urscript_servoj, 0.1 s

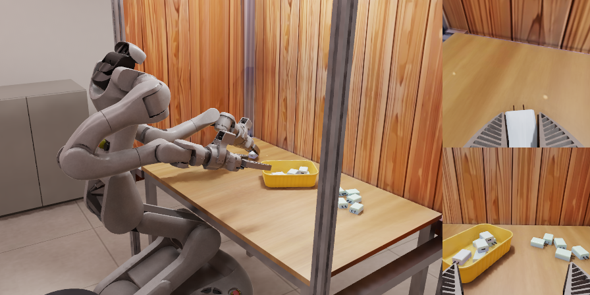R joints -143 5 10 -167 4 -23 7, 364 -267 192, 95 -1 -32, -1 -100 3, 119. L joints 52 -13 10 -90 -20 53 47, 707 152 31, 73 25 -64, 31 -95 -1, 35. Camera -650 -1434 814, 55 76 -34, 81 -59 0
servoj([-2.4889, 0.0857, 0.1665, -2.9193, 0.0688, -0.4049, 0.1277]) # right
rq_move(2) # right
servoj([0.9056, -0.2232, 0.1731, -1.5761, -0.3473, 0.9194, 0.8193]) # left
rq_move(181) # left

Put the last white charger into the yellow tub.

servoj([0.9394, -0.2564, 0.2376, -1.6834, -0.3369, 0.9633, 0.8552]) # left
rq_move(209) # left
